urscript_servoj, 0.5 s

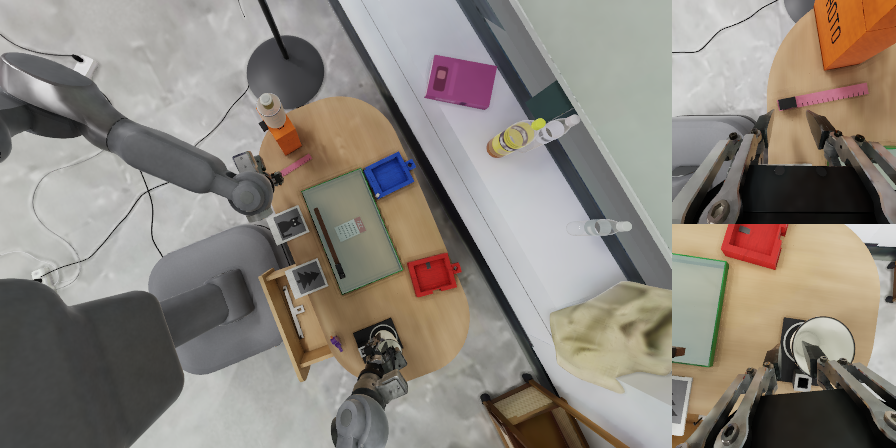R joints -4 30 -76 96 98 -20 32, 427 -289 88, 35 3 -94, 25 -97 6, 33. L joints 50 -46 24 -100 -110 -46 -88, 284 322 63, 2 37 -93, 100 -2 1, 46. Camera 411 54 841, 2 6 -100, 93 -37 0
servoj([-0.0639, 0.5279, -1.3284, 1.6842, 1.7066, -0.3499, 0.5590]) # right
rq_move(161) # right
servoj([0.8690, -0.7960, 0.4166, -1.7493, -1.9195, -0.8044, -1.5282]) # left
rq_move(123) # left

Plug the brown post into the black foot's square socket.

servoj([-0.0120, 0.4696, -1.2605, 1.8449, 1.9708, -0.3846, 0.7257]) # right
rq_move(157) # right
rq_move(122) # left
